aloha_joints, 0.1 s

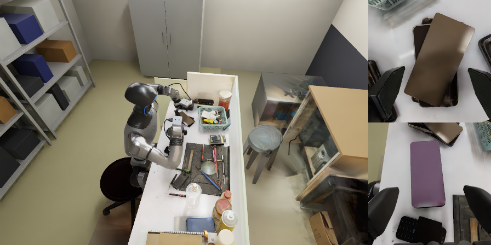R joints -83 -23 48 -26 100 75 -21, 151 102 107, -6 68 -73, 100 7 -2, 82. L joints 47 67 54 -31 -50 59 -37, 147 312 54, 41 -14 -90, -35 -94 -1, 81. Camera 331 -650 1002, -13 68 -73, 98 18 0
[0.828, 1.167, 0.948, -0.533, -0.864, 1.037, -0.641, 0.99, -1.441, -0.408, 0.842, -0.450, 1.743, 1.313, -0.362, 1.00]

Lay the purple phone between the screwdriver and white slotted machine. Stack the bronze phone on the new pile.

[0.829, 1.169, 0.954, -0.535, -0.871, 1.042, -0.641, 1.00, -1.606, -0.118, 1.005, -0.145, 1.668, 1.354, -0.337, 1.00]
